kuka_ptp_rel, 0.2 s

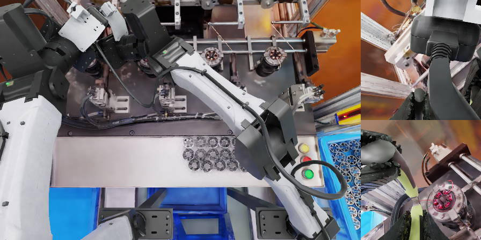R joints 41 149 133 -7 -39 22, 443 313 170, 12 94 -31, 76 -29 -58, 14. L joints 18 90 68 -10 19 57, 463 313 230, 86 -7 -50, -42 -67 -62, 9. Camera 151 86 636, 23 1 -97, 0 -100 -2

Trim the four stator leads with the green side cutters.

R: PTP_REL {A1 0.02, A2 0.07, A3 0.02, A4 0.09, A5 -0.01, A6 0.04}
R: GRIP(7.2)
L: PTP_REL {A1 0.35, A2 0.32, A3 0.59, A4 -0.22, A5 0.39, A6 -1.09}
L: GRIP(0.0)
